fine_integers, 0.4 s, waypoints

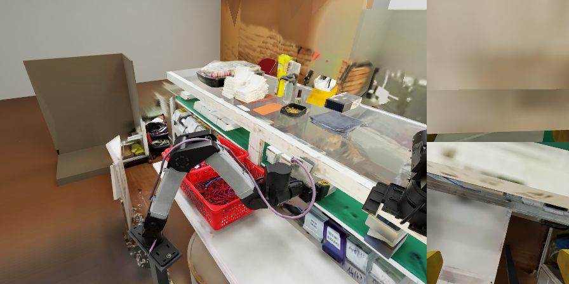R 278 -253 189, 47 2 -88, 2 -100 -1, 94. L 443 -12 91, 96 -28 2, -28 -96 -1, 77. Camera -244 -212 579, 62 61 -49, 70 -72 0
27771,-25292,18945,-30345,-194,-7613,9440,44303,-1205,9131,20543,-3043,20945,7684

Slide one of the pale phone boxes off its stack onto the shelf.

27772,-25291,18948,-30344,-193,-7615,9440,44229,-1030,9195,20523,-2940,20957,3690
